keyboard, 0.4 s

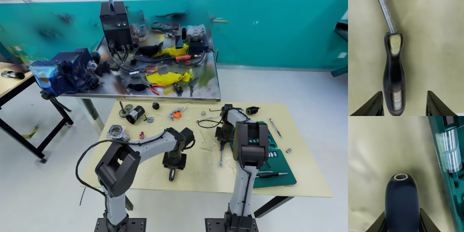R 255 792 519, 2 100 3, 95 -1 -31, 26. L -15 761 355, -1 100 -3, 98 0 -17, 43. Camera 809, -2 74 68, 100 3 0

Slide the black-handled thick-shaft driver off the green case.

R> a6 r6 s5 e14 x26 L> a38 r9 w13 e1
